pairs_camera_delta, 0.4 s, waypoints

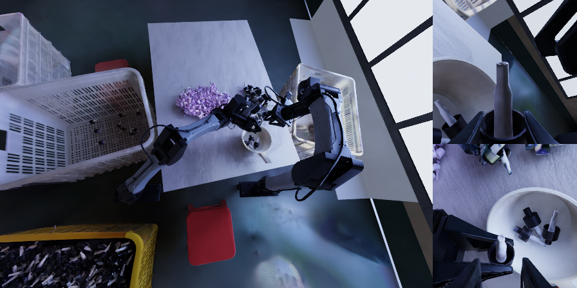R 249 -113 639, -45 13 88, 82 46 35, 32. L 210 -77 682, 89 37 27, 17 28 -94, 29. Camera 745, 9 -29 -95

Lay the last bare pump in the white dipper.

R: position x=-6 y=+6 z=-5 rotation rx=-1.1 ry=-1.2 rz=+0.4 | L: rotation rx=+0.1 ry=+0.1 rz=+0.0 grip=-29
